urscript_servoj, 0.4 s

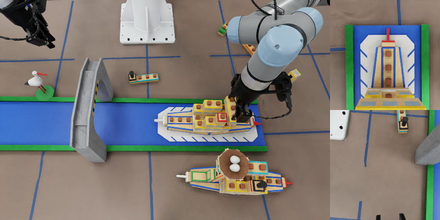R joints 38 -103 135 -69 123 -27, 283 -344 196, -2 26 -96, 100 8 0, 29. L joints -51 -123 -98 -82 -125 -135, 558 271 159, 0 0 -100, 100 -8 0, 77. Camera 845 -9 791, -42 7 -91, 8 100 5
servoj([0.6691, -1.7946, 2.3528, -1.2053, 2.1406, -0.4631]) # right
rq_move(170) # right
servoj([-0.8977, -2.1451, -1.7048, -1.4309, -2.1766, -2.3516]) # left
rq_move(30) # left

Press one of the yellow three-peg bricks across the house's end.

rq_move(168) # right
servoj([-0.8913, -2.1487, -1.7001, -1.4362, -2.1732, -2.3610]) # left
rq_move(145) # left
